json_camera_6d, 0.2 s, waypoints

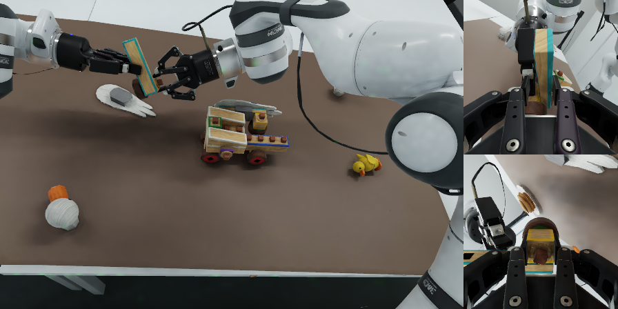R -194 -173 746, -95 31 4, 29 85 45, 32. L -220 -202 706, 96 19 21, 10 48 -87, 32. Camera 714, 16 -52 -84
{"right": {"position": [-0.194, -0.173, 0.746], "rotation": [-0.104, -0.436, 0.894, 0.293, 0.846, 0.446], "gripper": 0.032}, "left": {"position": [-0.220, -0.202, 0.706], "rotation": [0.270, -0.855, -0.444, 0.097, 0.483, -0.870], "gripper": 0.032}}

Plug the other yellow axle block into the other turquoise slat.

{"right": {"position": [-0.195, -0.175, 0.747], "rotation": [-0.102, -0.436, 0.894, 0.290, 0.847, 0.446], "gripper": 0.000}, "left": {"position": [-0.220, -0.200, 0.704], "rotation": [0.271, -0.854, -0.443, 0.089, 0.481, -0.872], "gripper": 0.032}}
